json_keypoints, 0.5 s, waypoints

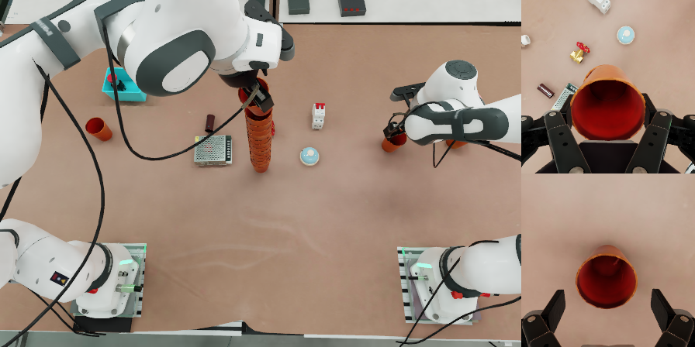R 428 -428 95, 0 0 -100, 21 -98 0, 88. L 343 52 473, 15 -21 -97, -81 -59 1, 67. Camera -39 29 1061, 32 2 -95, 1 -100 -1
{"right": {"points": [427.7, -428.9, 214.8, 416.5, -375.6, 95.0, 439.5, -481.3, 94.7]}, "left": {"points": [325.3, 77.7, 588.6, 308.2, 26.2, 473.0, 378.7, 78.0, 472.5]}}

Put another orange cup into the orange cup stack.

{"right": {"points": [434.8, -426.8, 212.3, 421.7, -373.6, 92.5, 445.7, -479.6, 92.1]}, "left": {"points": [328.3, 77.4, 589.9, 327.0, 37.7, 474.3, 365.3, 65.9, 473.9]}}
